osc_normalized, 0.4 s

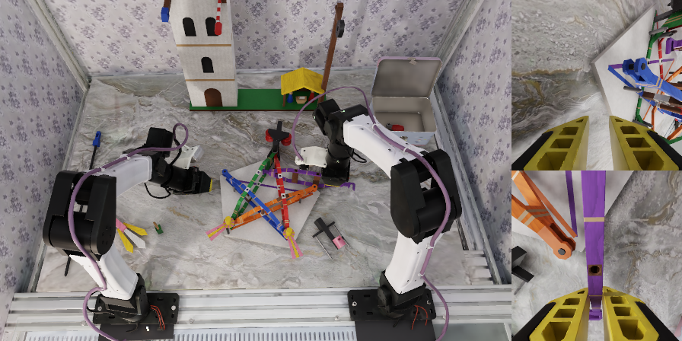R 313 -191 69, -3 -2 -100, 98 -21 -2, 10. L 306 150 40, 10 -64 -76, -24 -76 60, 17. Camera -152 2 953, 49 1 -87, -1 -100 -2

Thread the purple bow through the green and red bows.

[0.019, 0.108, 0.002, 0.000, -0.001, -0.014, 1.00, 0.000, 0.000, 0.000, 0.000, 0.000, 0.000, 0.61]
